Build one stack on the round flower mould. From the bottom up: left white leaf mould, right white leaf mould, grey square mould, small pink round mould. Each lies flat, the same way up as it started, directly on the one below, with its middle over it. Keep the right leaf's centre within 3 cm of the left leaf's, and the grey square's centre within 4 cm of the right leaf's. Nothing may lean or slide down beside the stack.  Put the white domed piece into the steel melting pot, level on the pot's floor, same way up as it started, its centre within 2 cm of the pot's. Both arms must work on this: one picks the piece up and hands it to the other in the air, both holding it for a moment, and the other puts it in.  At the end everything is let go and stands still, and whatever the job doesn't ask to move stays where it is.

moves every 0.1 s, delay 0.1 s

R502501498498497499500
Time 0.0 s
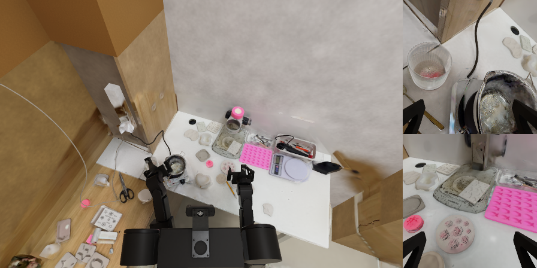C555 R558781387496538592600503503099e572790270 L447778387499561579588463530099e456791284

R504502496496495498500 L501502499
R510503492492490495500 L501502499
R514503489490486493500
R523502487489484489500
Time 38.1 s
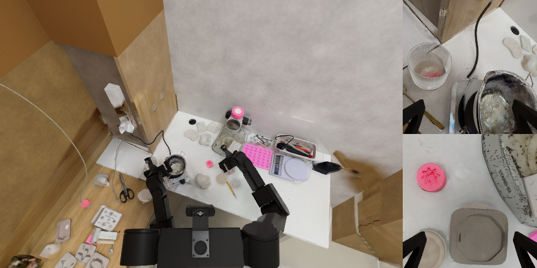C555 R540795404471591531571498571095e599759326 L447778387499561579588463530099e456791284

R450508510496474496487e474475545
R458510511497475494494
R471515512497484497494
R480522510498490498500
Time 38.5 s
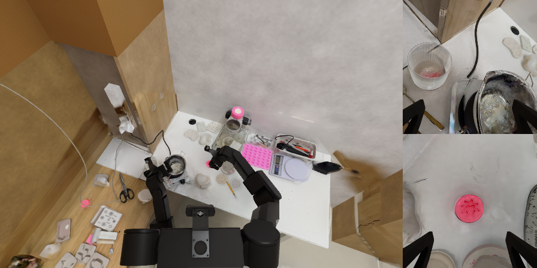C555 R520799405467593516541499591081e590753339 L447778387499561579588463530099e456791284

R495524506498496497500
R504521505498500497500
R505507506
R503499505
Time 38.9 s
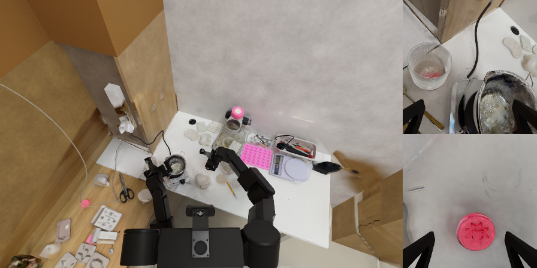C555 R519809405468594511537501593079e585752343 L447778387499561579588463530099e456791284

R500494506
R500494505
R500494505
R500494505
R500496503
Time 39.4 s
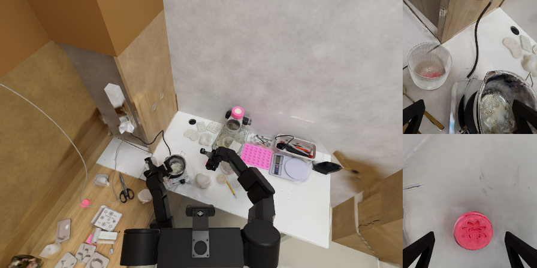C555 R519808406468594512537501593079e584751343 L447778387499561579588463530099e456791284

R500498502
hold
hold
R499503501
R498506501
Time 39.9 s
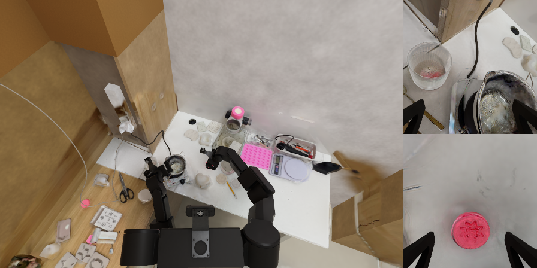C555 R519807407468594513537500593079e584751344 L447778387499561579588463530099e456791284

R497507501
R499507500
R500508500
R501508500
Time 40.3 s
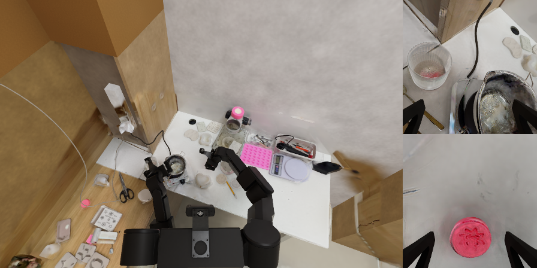C555 R518810407468594513537500593079e583751344 L447778387499561579588463530099e456791284

R501506499
R501506499
R500507499
R500508498
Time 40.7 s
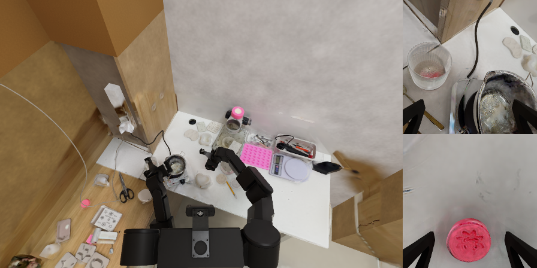C555 R518812408468594513537500593079e582751344 L447778387499561579588463530099e456791284

R500508498
R500509498
R501510498
R500500500500500500500
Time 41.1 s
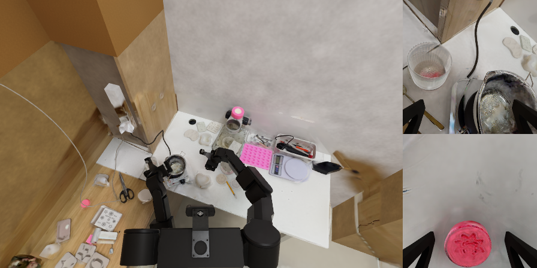C555 R517813408467594513536500593079e582751345 L447778387499561579588463530099e456791284

R500500500
hold
hold
R499501499500500501460
R499501500500500500460
